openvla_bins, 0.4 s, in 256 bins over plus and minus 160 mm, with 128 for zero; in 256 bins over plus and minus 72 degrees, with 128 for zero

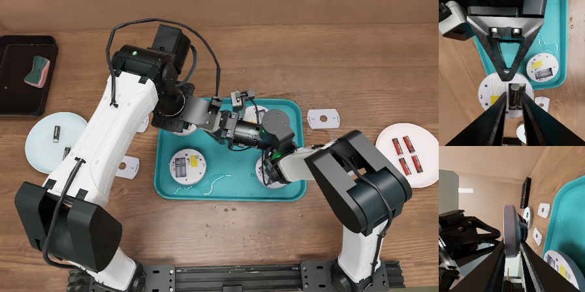R -46 -58 719, -97 -23 11, 6 22 97, 23. L -80 -62 687, 16 22 96, -24 95 -18, 23. Camera 809, -1 -33 -94

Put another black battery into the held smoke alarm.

128 128 129 127 128 128 0 128 128 128 128 128 128 62
